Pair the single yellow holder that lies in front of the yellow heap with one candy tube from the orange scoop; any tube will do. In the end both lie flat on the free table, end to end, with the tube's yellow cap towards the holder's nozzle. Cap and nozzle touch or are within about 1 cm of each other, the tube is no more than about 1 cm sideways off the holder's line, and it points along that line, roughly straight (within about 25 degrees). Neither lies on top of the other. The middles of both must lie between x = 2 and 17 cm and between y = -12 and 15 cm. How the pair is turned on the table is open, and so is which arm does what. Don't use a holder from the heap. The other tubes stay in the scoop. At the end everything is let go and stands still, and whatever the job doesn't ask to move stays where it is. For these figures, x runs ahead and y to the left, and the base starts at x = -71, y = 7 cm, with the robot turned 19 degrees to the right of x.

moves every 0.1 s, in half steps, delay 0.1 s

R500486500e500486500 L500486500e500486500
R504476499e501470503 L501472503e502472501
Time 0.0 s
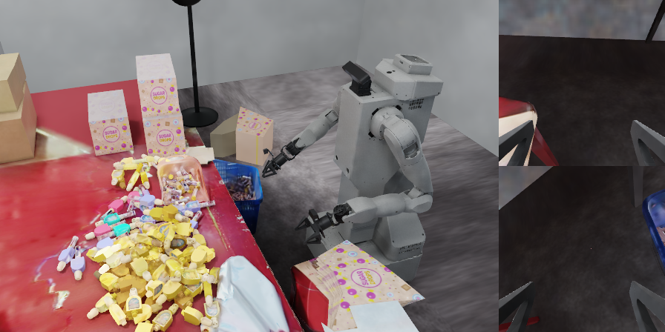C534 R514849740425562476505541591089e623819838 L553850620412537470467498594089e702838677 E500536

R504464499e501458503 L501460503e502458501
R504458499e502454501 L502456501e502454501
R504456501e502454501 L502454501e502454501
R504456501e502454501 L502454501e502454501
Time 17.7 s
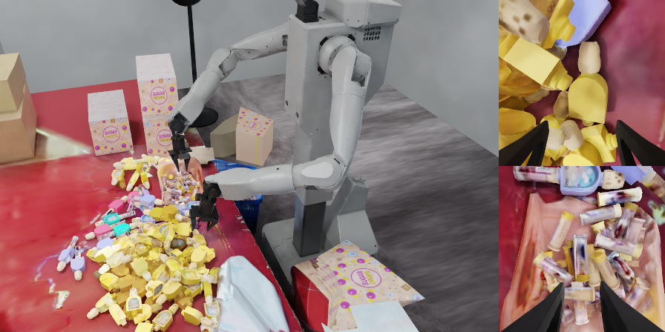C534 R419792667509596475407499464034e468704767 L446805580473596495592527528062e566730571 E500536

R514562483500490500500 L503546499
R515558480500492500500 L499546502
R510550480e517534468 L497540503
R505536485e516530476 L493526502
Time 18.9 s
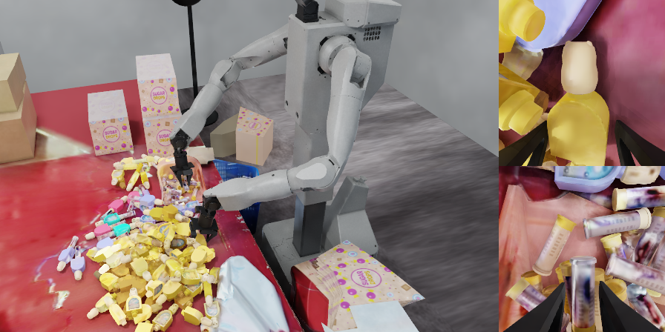C534 R422811663510597476409500460030e472713758 L445820580474596496592526528059e563733577 E500536

R501498498500500500492 L500498500501500498492
R501496498500500500492 L501498498501500498492
R501496498500500500492 L500498500500500500492
R500498500500500500492 L502498501500500500495
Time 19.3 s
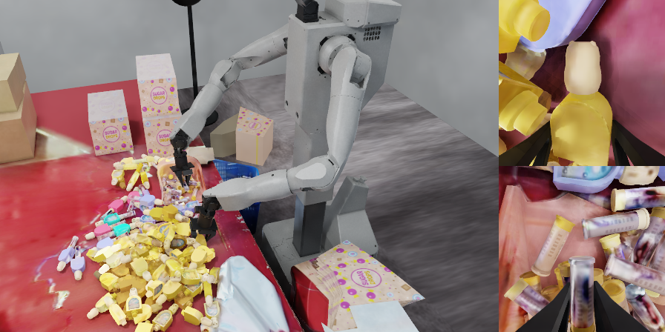C534 R422811663510597476409499460021e472713758 L445820580474596496592526528053e563733578 E500536

R500496500500500500492 L500496500500500500495
R500496500500500500495 L498494499500500500506
R500496500500500500495 L499494497
R500480500500500500506 L511492504
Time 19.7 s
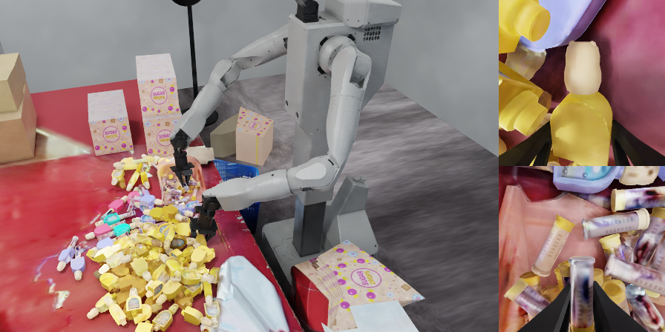C534 R422811663510597476409499460020e471713758 L445820580474596496592526528053e563733577 E500536

R500462500 L524490510
R501442496 L538486518
R499428491 L549486518
R494432492 L548478526
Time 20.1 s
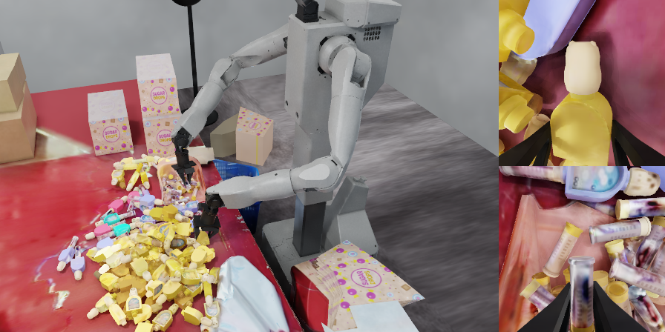C534 R424806662511597477409500459020e471711759 L449818583473596496592527528053e567733576 E500536

R494440492 L542470532
R497464495 L530470531
R498484499 L522476524
R497492501 L512486510
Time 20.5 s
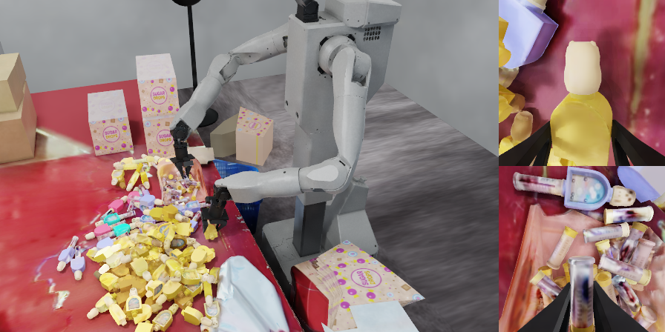C534 R423797660510597476409499458020e469708761 L456814589474596496592526528053e573733573 E500536

R499496504 L506494500
R499496504 L501494496
R499496502 L501496498
R500496500 L501494498
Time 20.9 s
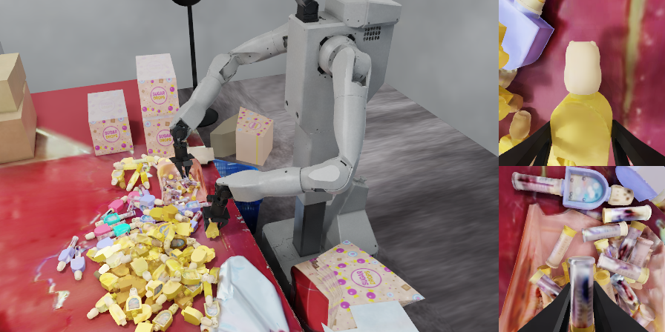C534 R423797660509597476409499459020e468707762 L457813590474596496593526527053e575733572 E500536

L501494498
R500496500 L501496498
R500496500 L501496498
R500496500 L500496500
R500496500
R500496500
R500496500
L500496500
R500496500 L509496518499494502500
R500496500 L518496535499490502500
R500496500 L535500570501488503500
L544502587501484504500
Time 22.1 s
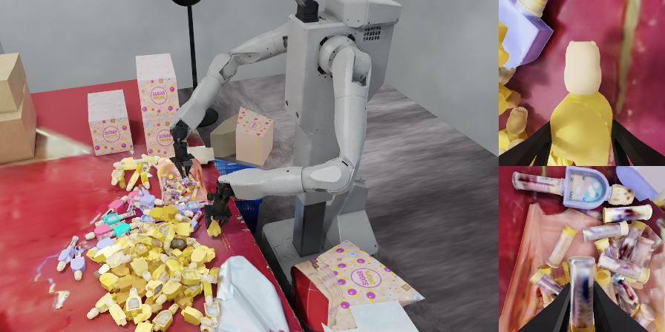C534 R423797660510597476409499459020e468707762 L459812592474596495591527532053e576733573 E500536

L548508595501484504500
R500496500 L544514594503484505500
R500496500 L527524561501490504500e530536550
L516534536e522532549
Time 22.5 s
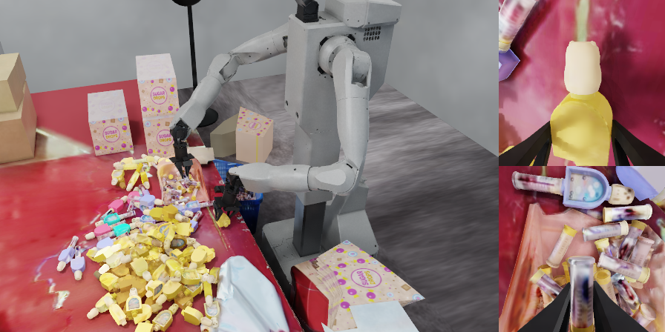C534 R423797660510597476409499459020e468707762 L467814607472596491585529543053e583738578 E500536

R500496500 L505530516
R500496500 L501522509
R500496500 L496508499
L495504496e507508519
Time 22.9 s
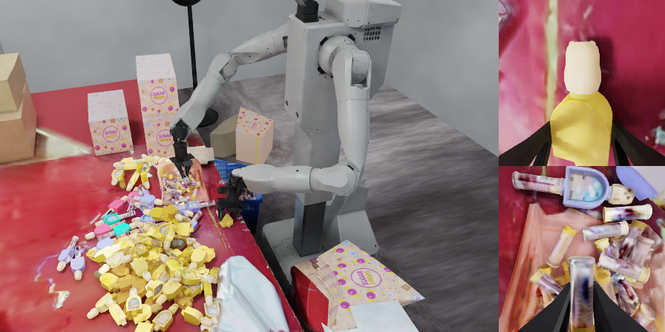C534 R423797660510597476409499459020e468707762 L470819613471595491585530544053e586744585 E500536

R500496500 L499502497500500500516e507508517
R500496500 L501502504502500501516
R500496500 L506504514503502499510
R500496500 L503502509
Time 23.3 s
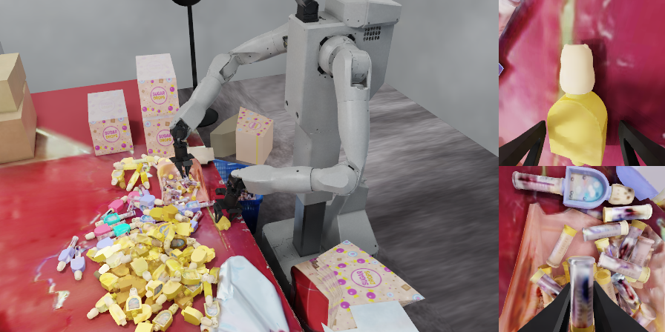C534 R423797660510597476409499459020e468707762 L468819610470595490584531545067e586745586 E500536

R501496498 L497496501
R501496498 L497496501
R500496500 L504478501
R501496498 L510460501
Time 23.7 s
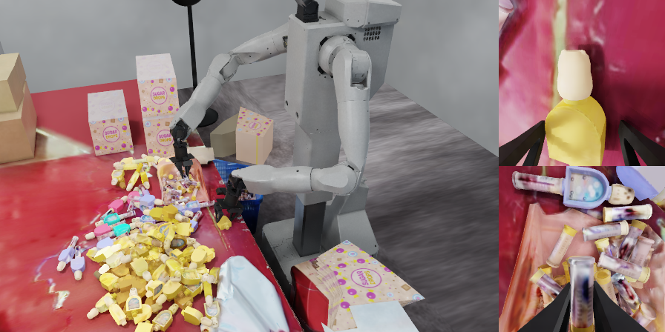C534 R423797660510597476409499459020e469707762 L469819612470595491584531544067e587744586 E500536

R512498489 L526432491
R524498478 L538416472e544474466
R542502461498498499500 L551426432e566466458
R554504448 L561446408
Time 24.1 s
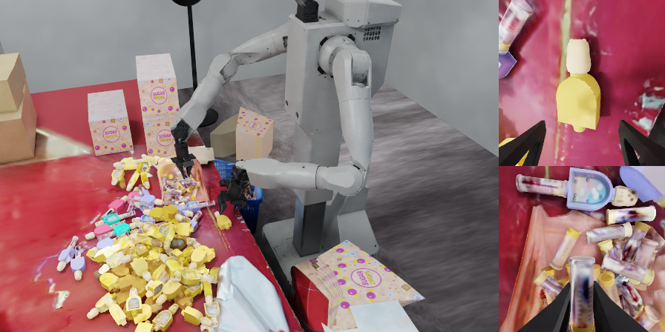C534 R425797659510597477408500460020e469708761 L473806609470595492584531545067e592741581 E500536

R572506431496494499500 L571464401
R582504421497494497500 L572466393
R584506420497494497500 L567462393e577444457
R582506419496494499500 L563460394e573444462
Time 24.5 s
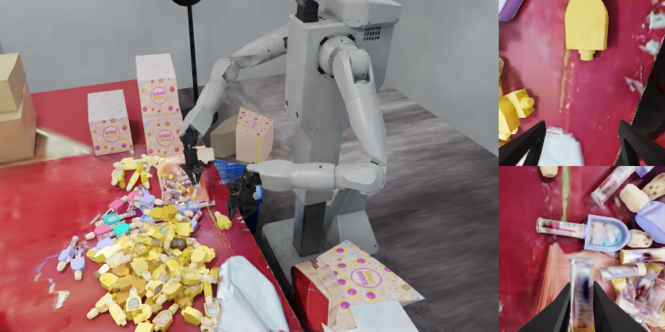C534 R438799647511596475409500458020e471712756 L485798590471595492584530545067e606732571 E500536

R582506421496496499500 L570466398
R583508423496496499500 L574472406
R573506435 L565472407
R564504443498496499500 L554472416
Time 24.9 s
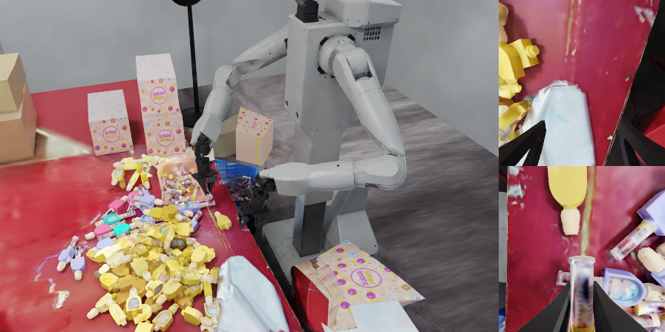C534 R453800632513596474410500455020e473717747 L496791569471595492584530545067e618720563 E500536

R542502459 L540480446
R528500471498498499500 L530488465
R512500487 L518498491
R503498497 L509498499
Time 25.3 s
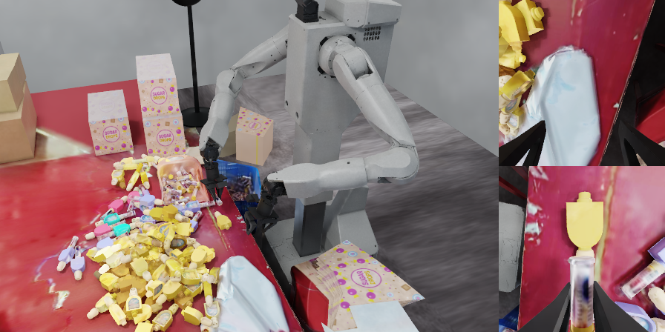C534 R462801624515595472412500453020e475719741 L502787558470595490584531545067e624711558 E500536

R497500501 L502496501
R496500501 L500494500
L499494502
L499494502
L497494501
L500496500
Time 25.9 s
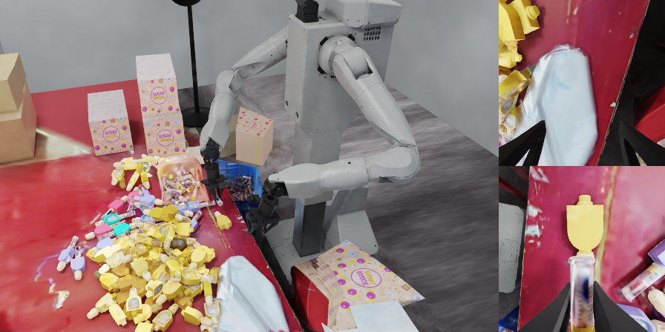C534 R462801623514595472412500453020e476720740 L503787558471595491584530545067e625711558 E500536

L498496499
L500496500
R500496500 L500496500
R499496502
R500496500
R510502482 L500496500
R518506464 L500496500
R536514434
R557516407
R569520388
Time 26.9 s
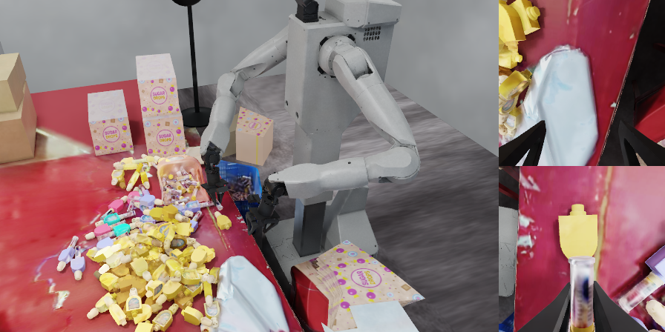C534 R464803616513595472411499455020e478721733 L503787558471595491584530545067e625711558 E500536

R573522382501496498500
R562530396
R554536408e557510399
R538546441
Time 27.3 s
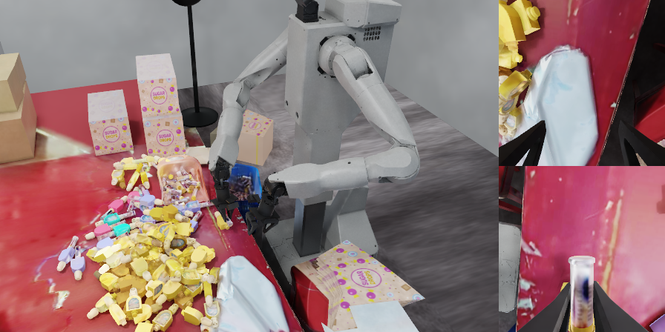C534 R474808599514595473411500454020e485724716 L503787558471595491584530545067e625711558 E500536

R526554472
R509548499
R489540515
R488520517
